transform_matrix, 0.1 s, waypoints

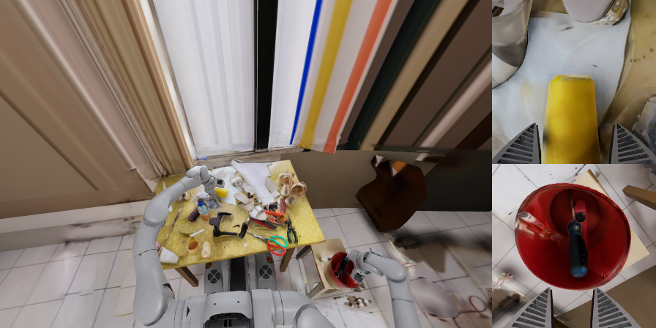R 220 -642 3, 29 -24 -93, 64 77 0, 45. L 701 112 48, 26 -16 -95, -94 18 -29, 80. Camera -77 -61 1121, 69 -3 -72, -6 -100 -3
right matrix: -0.712 0.641 0.287 0.220 0.594 0.768 -0.239 -0.642 -0.373 0.000 -0.928 0.003; gripper: 0.045
left matrix: -0.220 -0.941 0.257 0.701 -0.969 0.182 -0.165 0.112 0.108 -0.286 -0.952 0.048; gripper: 0.080

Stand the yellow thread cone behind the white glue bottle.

right matrix: -0.710 0.643 0.286 0.220 0.597 0.766 -0.238 -0.642 -0.372 0.001 -0.928 0.002; gripper: 0.046
left matrix: -0.229 -0.937 0.262 0.707 -0.967 0.188 -0.175 0.110 0.114 -0.293 -0.949 0.038; gripper: 0.082
